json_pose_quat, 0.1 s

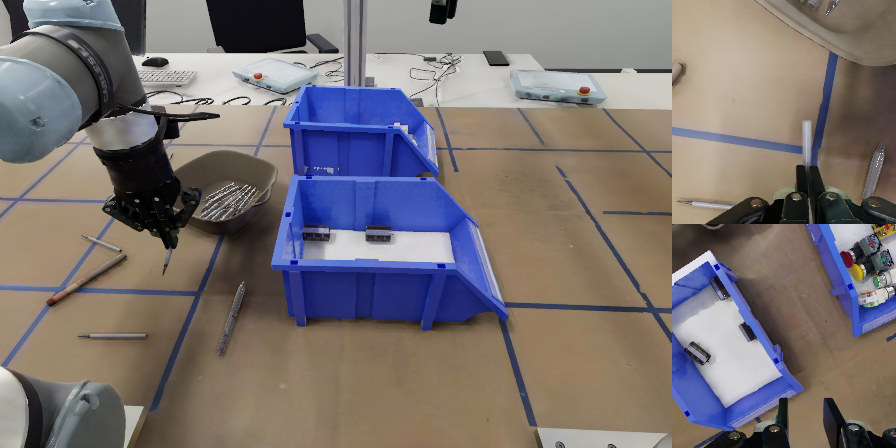R 492 -126 382, 1 0 -100, 86 -50 1, 28. L 331 260 111, 0 0 -100, 16 -99 0, 5. Camera -68 -18 508, 74 5 -67, 5 -100 -2
{"right": {"position": [0.492, -0.126, 0.382], "rotation": [0.001, 0.867, 0.498, 0.004], "gripper": 0.028}, "left": {"position": [0.331, 0.260, 0.111], "rotation": [0.002, -0.997, -0.081, -0.002], "gripper": 0.005}}

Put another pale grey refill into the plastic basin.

{"right": {"rotation": [0.001, 0.868, 0.497, 0.004]}, "left": {"position": [0.331, 0.260, 0.114], "rotation": [0.002, -0.997, -0.074, -0.002], "gripper": 0.000}}
